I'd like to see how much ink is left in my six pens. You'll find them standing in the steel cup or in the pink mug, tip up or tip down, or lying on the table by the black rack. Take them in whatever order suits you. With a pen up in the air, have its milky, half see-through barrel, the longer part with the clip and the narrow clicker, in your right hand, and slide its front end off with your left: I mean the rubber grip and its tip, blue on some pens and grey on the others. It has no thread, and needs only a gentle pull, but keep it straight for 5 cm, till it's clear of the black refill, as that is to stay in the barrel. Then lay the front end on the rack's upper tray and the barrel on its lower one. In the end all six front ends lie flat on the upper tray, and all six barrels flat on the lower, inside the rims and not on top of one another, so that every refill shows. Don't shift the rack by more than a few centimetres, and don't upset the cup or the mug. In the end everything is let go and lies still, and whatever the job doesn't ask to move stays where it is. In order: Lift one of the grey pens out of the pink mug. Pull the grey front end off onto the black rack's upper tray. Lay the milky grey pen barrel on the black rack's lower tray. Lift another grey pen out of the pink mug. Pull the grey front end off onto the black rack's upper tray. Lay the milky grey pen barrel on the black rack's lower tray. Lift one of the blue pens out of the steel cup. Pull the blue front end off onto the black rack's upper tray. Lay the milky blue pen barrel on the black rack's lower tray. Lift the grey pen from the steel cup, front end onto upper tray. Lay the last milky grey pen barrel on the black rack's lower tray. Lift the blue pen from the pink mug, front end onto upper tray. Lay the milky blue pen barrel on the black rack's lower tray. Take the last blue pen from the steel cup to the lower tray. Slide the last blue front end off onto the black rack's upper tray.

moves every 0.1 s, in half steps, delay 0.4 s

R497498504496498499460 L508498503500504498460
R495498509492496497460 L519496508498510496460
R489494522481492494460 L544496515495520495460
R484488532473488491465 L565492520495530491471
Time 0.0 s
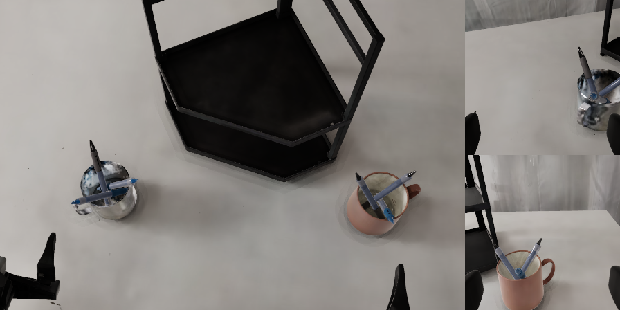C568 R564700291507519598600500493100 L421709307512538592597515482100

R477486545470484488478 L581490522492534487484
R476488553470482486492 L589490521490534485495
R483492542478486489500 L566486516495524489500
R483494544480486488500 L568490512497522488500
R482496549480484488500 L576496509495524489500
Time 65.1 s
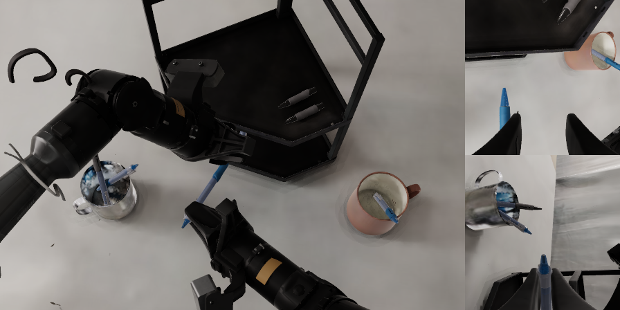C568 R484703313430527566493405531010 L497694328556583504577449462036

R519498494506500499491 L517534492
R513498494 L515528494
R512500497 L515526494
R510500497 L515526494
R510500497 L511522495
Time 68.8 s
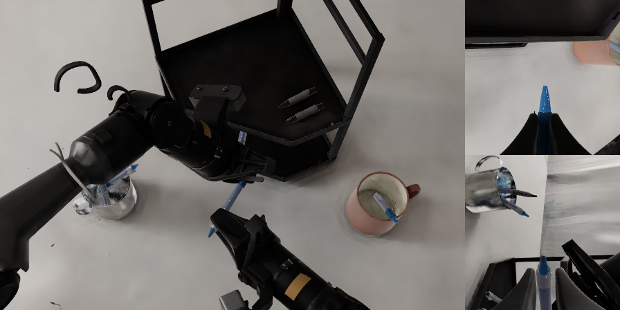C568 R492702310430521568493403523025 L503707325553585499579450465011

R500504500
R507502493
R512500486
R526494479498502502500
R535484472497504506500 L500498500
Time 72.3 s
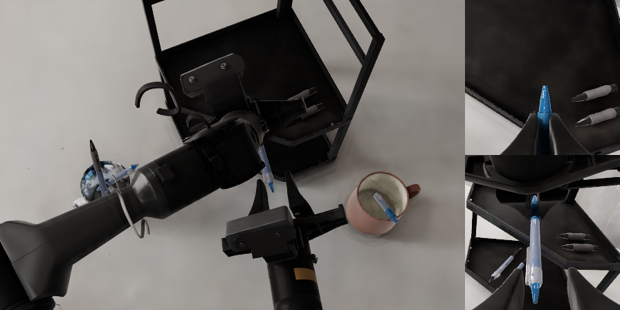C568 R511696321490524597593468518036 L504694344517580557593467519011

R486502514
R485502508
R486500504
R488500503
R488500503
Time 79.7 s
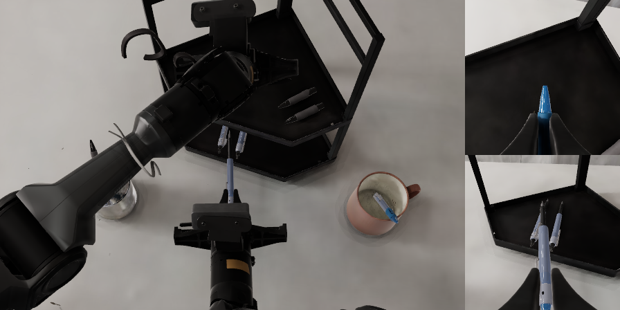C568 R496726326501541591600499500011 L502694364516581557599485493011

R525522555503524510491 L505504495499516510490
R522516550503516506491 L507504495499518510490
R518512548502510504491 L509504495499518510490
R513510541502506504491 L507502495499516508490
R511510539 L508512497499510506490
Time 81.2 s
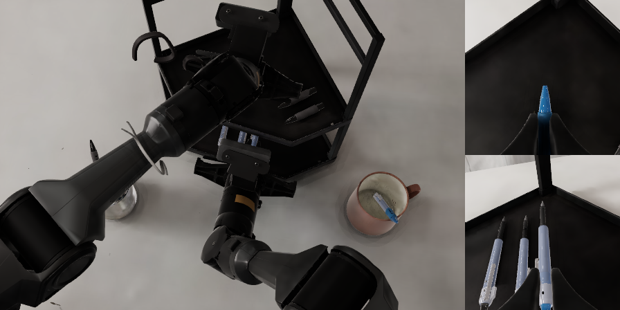C568 R505737352519541589597508476011 L504700364517583554595500470011

R501506510 L498508502
R501502508 L498504500
R503502506
R503502506
R501502506
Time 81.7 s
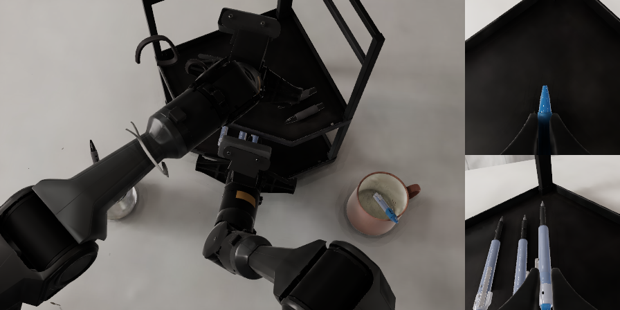C568 R506739354519542589597508476011 L504703364517583553595500469011

R500502504
hold
hold
hold
R502496502
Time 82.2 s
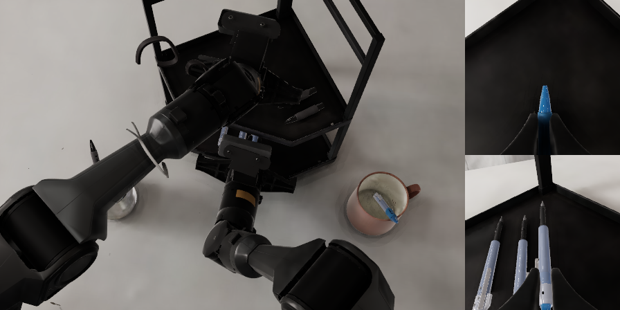C568 R506739354519541589597508476011 L504704364517583553595500469011

R502496502
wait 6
R500500500500500500514 L500498500500500500514
R500500500500500500514 L500498500500500500513
R500500500500500500510 L500498502500500500509
hold
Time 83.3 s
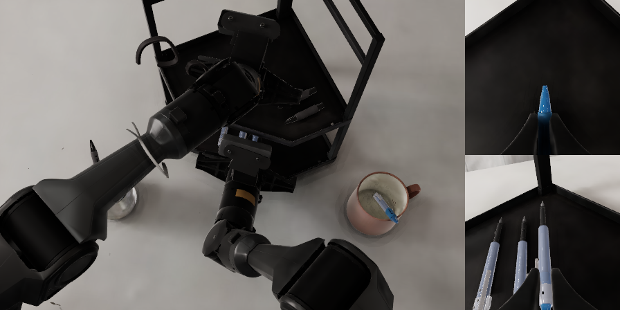C568 R506739354519541589596509475011 L504704364517583553595500469011

hold
hold
R500500496 L500494500
R499498492 L500490498
R493492479 L495476495
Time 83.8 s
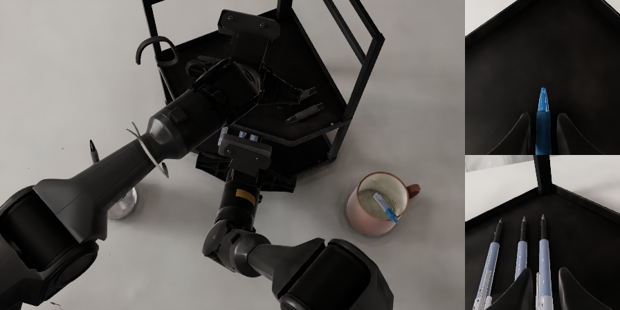C568 R506739354519541589596509475023 L504704364517583553595500469023

R489488463 L491464489
R484480439 L473456481496500497500
R479474424 L457454475493502491500
R481470428500498502500 L436470470490502487500
R484468439502496504500 L422490469488502487500
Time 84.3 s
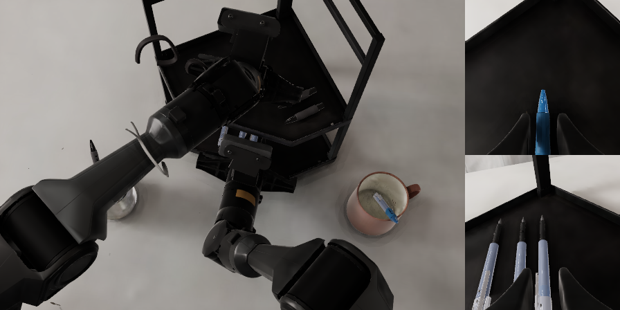C568 R506739354520541589596509475023 L504702364517583553595500469023

R488470455503496506500 L430502474490502487500
R492470465503496508500 L432508474493502489500
R492468471503494508500 L432512470497502488500
R495468472503494508500 L430512470499502488500
R493466473503492510500 L430518468501500490500
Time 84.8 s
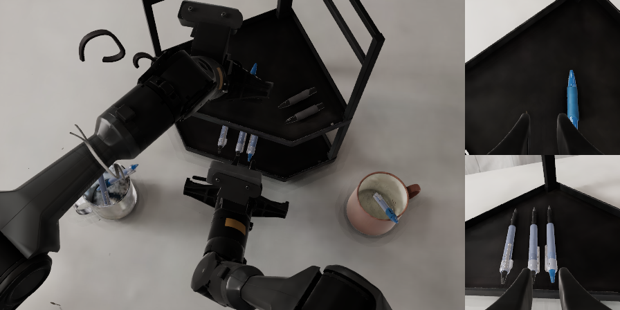C568 R501733341517540590597510478023 L493694360522584550595493470023

R491466473505492509500 L430522468503500490500
R491466473505492509500 L434526468503500490500
R491466473505492509500 L435532466507498491500
R490464471505492511500 L437536465509496491500
R493466473505492509500 L443536467509496493500
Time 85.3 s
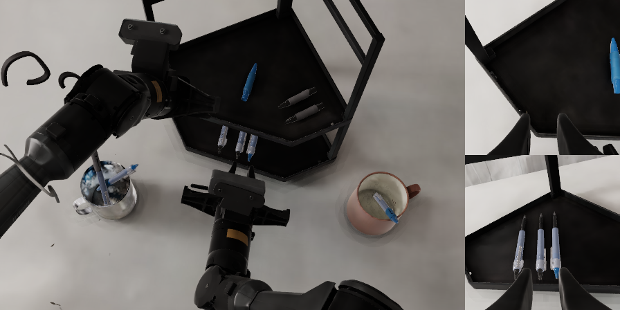C568 R500727337513539591597515480023 L478696354528583548594486470023

R492464471505490511500 L446542468513496492500
R494462468505490511500 L447546466515494492500
R495468472503492510500 L458540473515494492500
R492464471503492512500 L461540475519490492500
R494460467505490511500 L459544475523486489500
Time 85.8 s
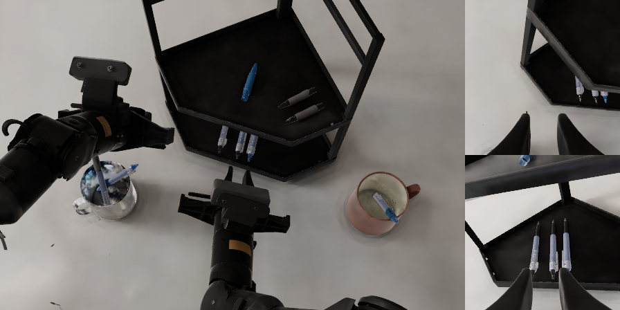C568 R498720332505535593596523486023 L462703346531579553594482472023

R493454463506488513500 L455544475527482489500
R491452463508486513500 L455540479529480490500
R495466472505490509500 L470520490521486493500
R495470474505490507500 L471512494522484495500
R495472474505490507500 L475510491520484496500
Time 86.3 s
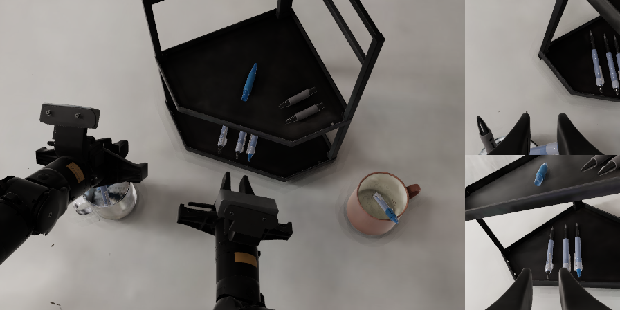C568 R497712327498532595595531492023 L453713339532570564595480475023

R493474477505490505500 L477510491518486498500
R494476481505492505500 L477508493516486498500
R494480483504492503500 L479508493514488498500
R496482482504492503500 L479510493512490499500
R496486484502492502500 L483512492508490499500
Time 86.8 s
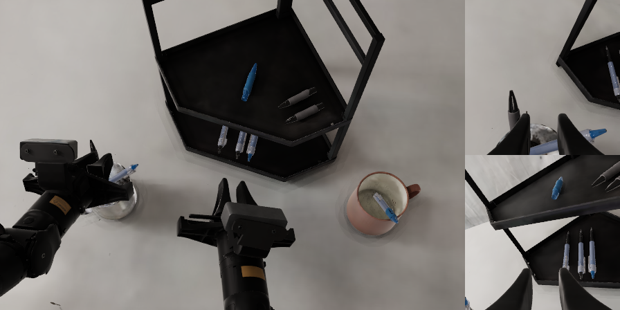C568 R495704322489528595593538499023 L447717337527558577596479482023

R496486484502494502500 L483510492508490499500
R496486484502494502500 L483508492508490499500
R496486484502492502500 L479508493510490501500
R499490488502494502500 L483508492506492501500
R499494490 L487508494502494500500
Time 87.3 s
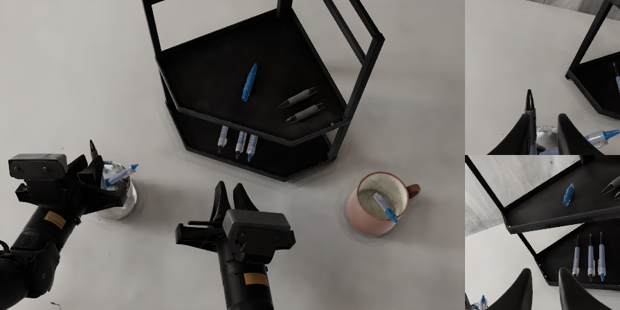C568 R494700320485525596591541504023 L444717336523549584597479486023

R497498492 L491510495
R499500492 L493512495
R499500492 L495510495
R499500494 L496510497
R500500496 L496510497
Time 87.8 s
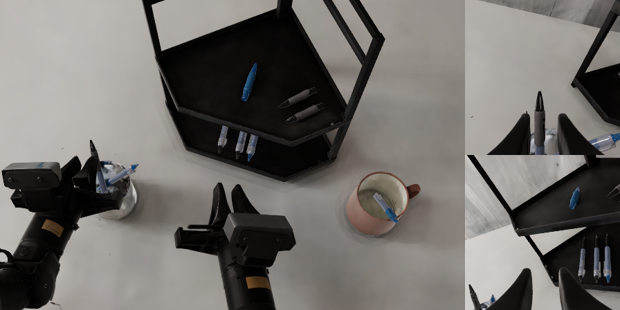C568 R494698319483523596591542506023 L442716336519543588597479489023

L498506498
L498504498
hold
hold
hold
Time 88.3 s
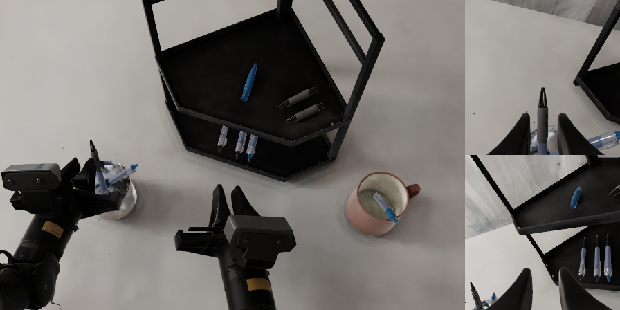C568 R493698318482523596591542507023 L441717336519544588597479490023

hold
L503506508502500500509
L506514515502500502509
L509520523
L513518527
L514510529
L511500523
L509498521
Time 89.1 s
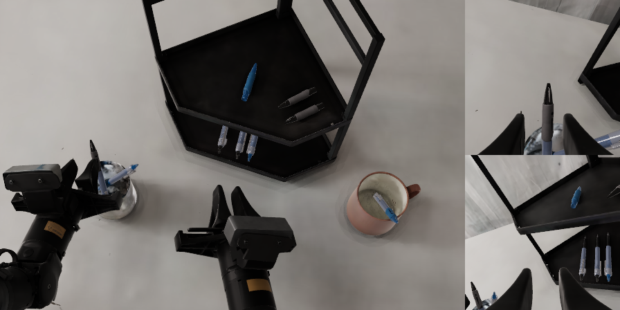C568 R493698318481523596591542508023 L440720336517545588598480492031

L509500521
L509502521
L509502521
L509500521
L509498521
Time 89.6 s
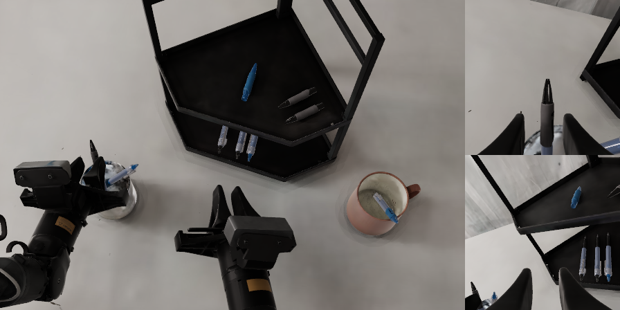C568 R493698318481523596591542508023 L442724339517546587598481491031

L506496517
L506492513
L505492509
L505490509
L503490510
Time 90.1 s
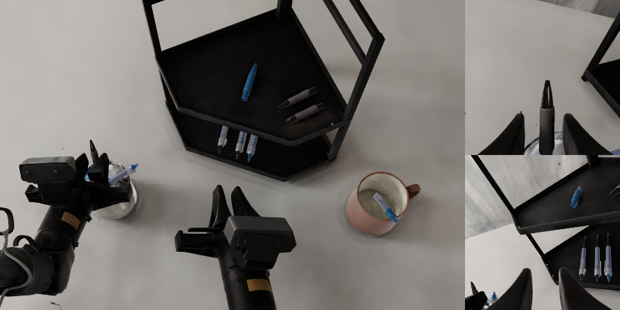C568 R493698318481523596591542508023 L443726341517545587598481491031

L505492509
L503494508
L502496504
hold
hold
hold
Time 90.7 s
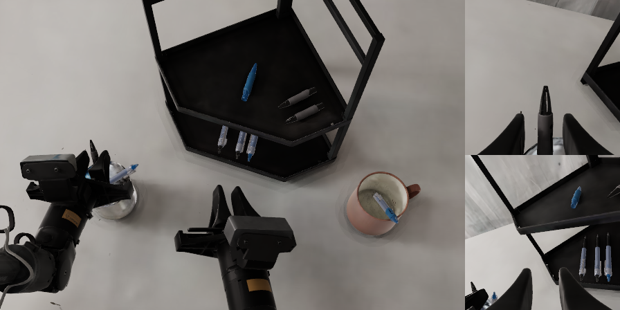C568 R493698318481523596591542508023 L443726343518544588598480490031

R500500500500500500514 L500500500500500500469
R500500500500500500514 L500498500500500500469
R500500500500500500507 L500500500500500500484
L500500500500500500491
L500500500500500500491
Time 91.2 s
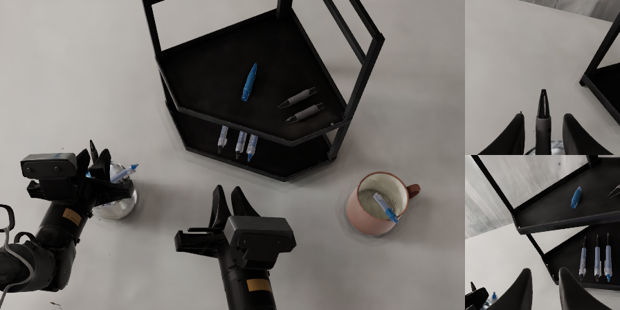C568 R493698318481523596591542508023 L443725343518544588597480490031

L500500500500500500491
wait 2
L500498500
L500496502
L499484506
L497472510
L495452523
L494440531
L495456523
L495454523497504504491
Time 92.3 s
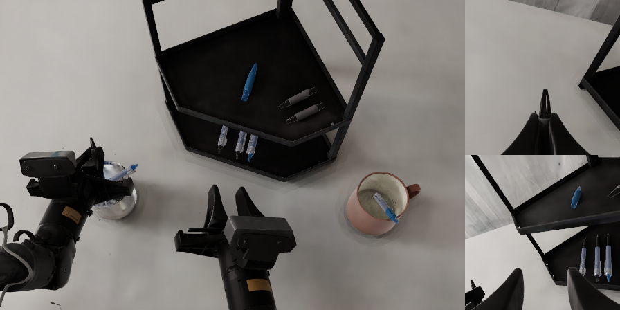C568 R493697318481523596591542508036 L443724344518543588597479490010

L493446527497504504491
L495446527
L501442526496504502491
L507436527494506501491
L509450521494506501491
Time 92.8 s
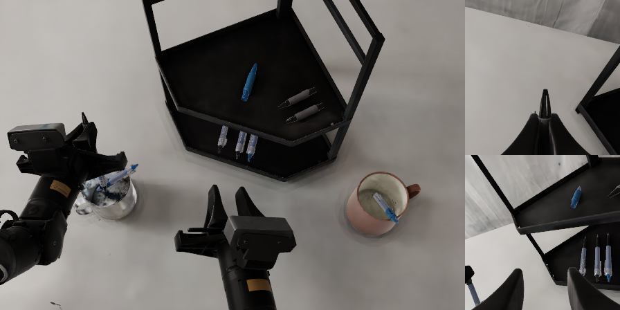C568 R493697318481523596591542508036 L442714349518543589597478491010

R500498500 L530456512489510495491
R500494500502498500500 L551462506485514492491
R498494500 L551468502487514492491
R496486500504496501500 L562474494483516490491
R494478501506496501500 L577480486478518489491
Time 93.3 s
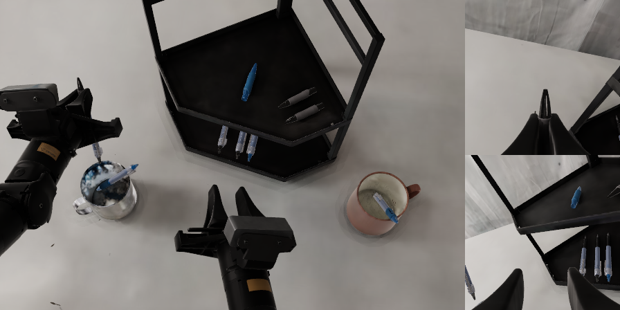C568 R493697318481523596591542508036 L443700357521544588597479488010

R494476501506496503500 L578484482476518489491
R492470501506494503500 L582488478472516489491
R490462501509492505500 L583494474469514492491
R490464501509492505500 L571498475471512495491
R488460499511490505500 L569494471471510494491
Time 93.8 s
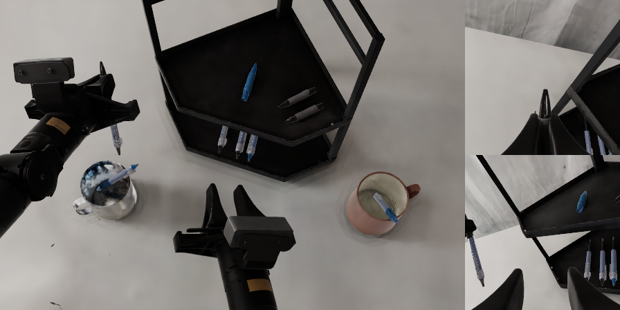C568 R493696318479521596590542510036 L452693358530549582594472482010

R488458499511490505500 L574488467469510492491
R492466501509492505500 L559492473473506493491
R493468505508494503500 L557484471473506491491
R491470509506494503500 L557476469473504491491
R493474509504496503500 L547478472477504493491
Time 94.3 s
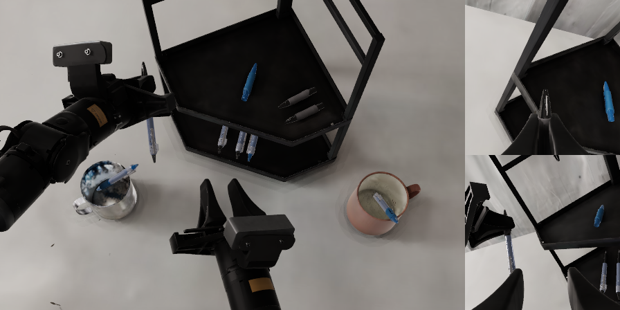C568 R491688317473513595588544519036 L470689354542560568590461479010

R492480515504496503500 L541476473479502493491
R490486519 L535476475481502492491
R491490521 L533476476481502492491
R488494518 L527480476483502494491
R488500520 L523484477485502494491
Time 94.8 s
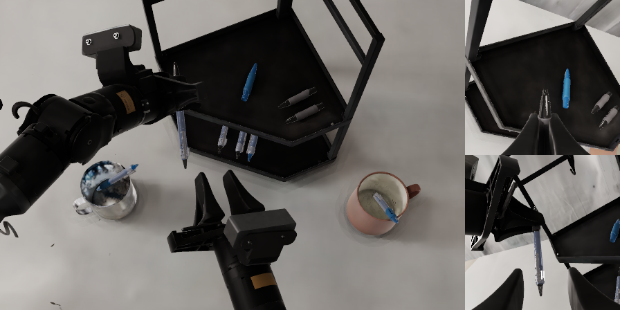C568 R489683318469508595586544524036 L480683351547566558587453483010

R489504522 L520488479487502496491
R489506524 L518488482489502495491
R489506522 L514492484490502497491
R488506520 L510496485492502497491
R488506520 L508502487494502499491
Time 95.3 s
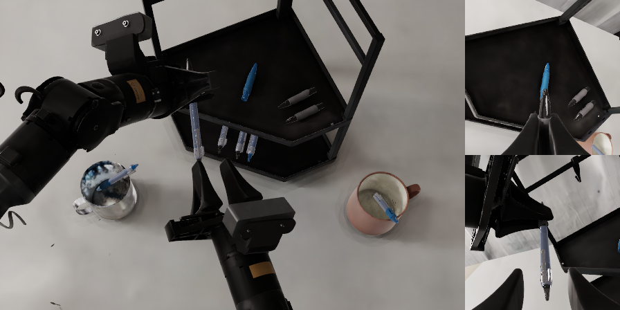C568 R488680321468506595585545526036 L485677348550569553584448487010

R489504522 L508504487494502499491
R490504517 L508504487
R493504511 L508504487
R495506507 L507502491
R495506507 L503502494
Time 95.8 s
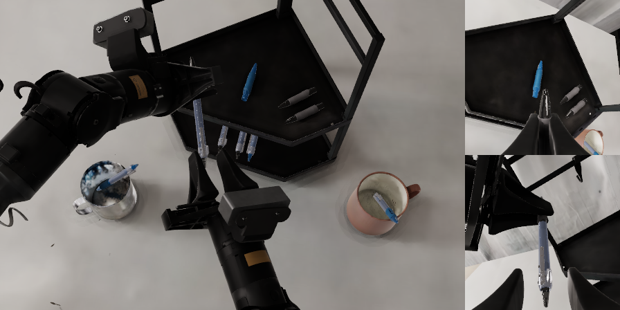C568 R487680324468506595585545526036 L486675347551569551583446489010

R495506507 L502500498
R495506507
R497504504
R498502502
hold
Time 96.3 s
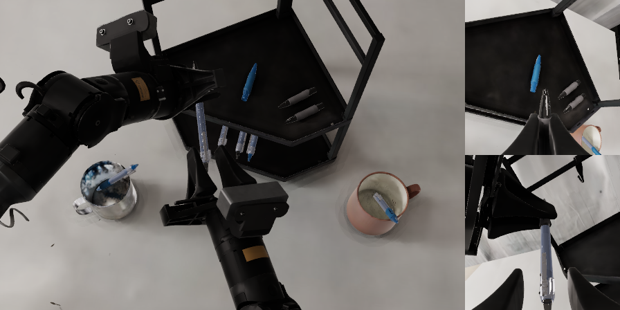C568 R487680325468506595585545526036 L487675346552570549583446489010

hold
R500500502500500500464
R500498504500500500464
R500500504500502500479
R500500502500502500491
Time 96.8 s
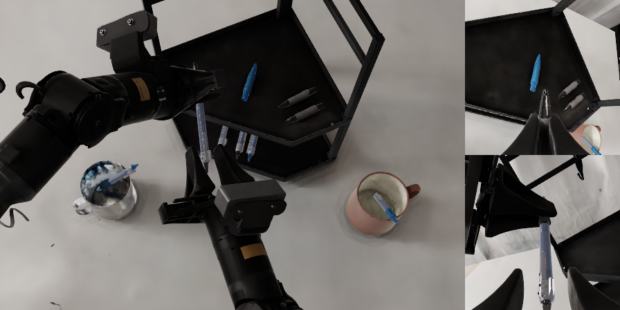C568 R486681326468507594585545526036 L487675346552570549583446489010

R500500502500500500491 L500500502
R500498500500500502491 L500498504
L498494516
L495488529
L494480549
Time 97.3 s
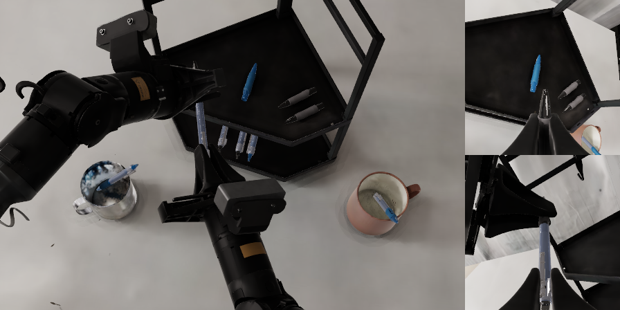C568 R486681326468507595585545526010 L487675346552570549583445490010

L488474568
R495506495500498498491 L484468583506498499491
R493512491498498496491 L482466585506498499491
R483538480495496489491 L485480558505502505491
R478562470492496483491 L490494530503504510491
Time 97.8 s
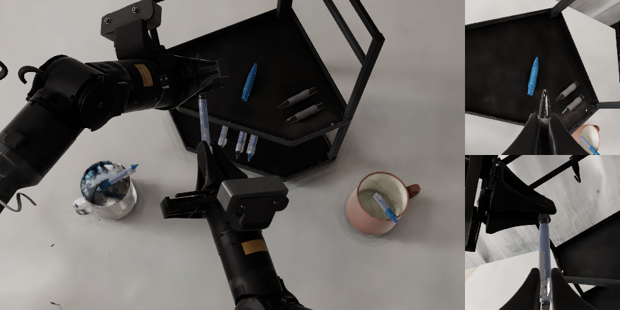C568 R487680327469506595585546525010 L488675348552571546583446489010

R482564472492496483491 L491504511503504512491
R491572475491500479491 L492512497506506515491
R497576478491502477491 L492520487509508521491
R499584476493502473491 L493526479509510523491
R504558483496504480491 L494518483506508517491
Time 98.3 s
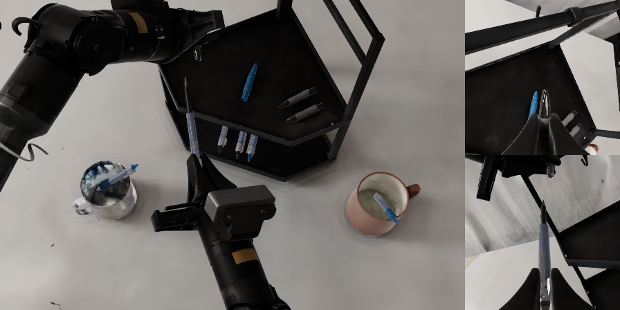C568 R483686324466511593586543526010 L487670362552571548583446489010

R513558494496508480491 L493514489508508517491
R523566503495512476491 L493516491512510519491
R525576507493514473491 L492522487513510523491
R534576518493518475491 L495522493515512522491
R542570529493522477491 L496520497515512522491
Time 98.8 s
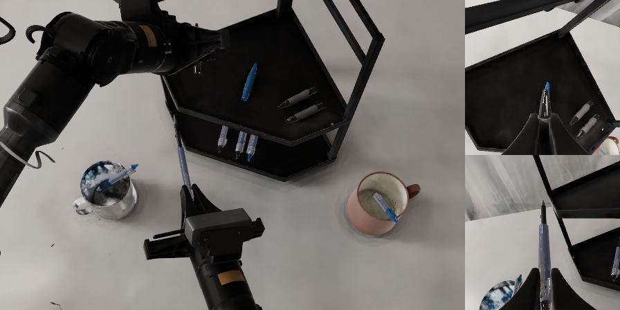C568 R480701319467522592591532525010 L487674359547575547588455483010

R545560535496524480491 L496518500515512520491
R556552543494530485491 L499520504515512520491
R562548549494534487491 L501524510515514522491
R562542547495532489491 L501526512513514523491
R568538548495534489491 L506534515511514523491
